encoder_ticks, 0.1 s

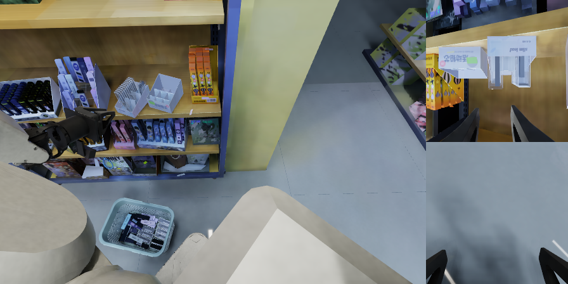R joints -15 -7 3 7 0 29 0, 473 -328 52, 77 -6 -63, 3 -99 13, 89. L joints 28 128 -101 -133 -93 46 15, 211 587 676, 86 25 -44, -28 96 0, 30. Torso joints -613. Base. Head 40 58. Camera 106 86 1156, 41 35 -84, 65 -76 0
1876,1968,2084,2129,2050,2374,2053,89,2370,3509,895,533,992,2568,2223,30,-613,0,0,2048,2506,2711

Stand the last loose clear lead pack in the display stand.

done
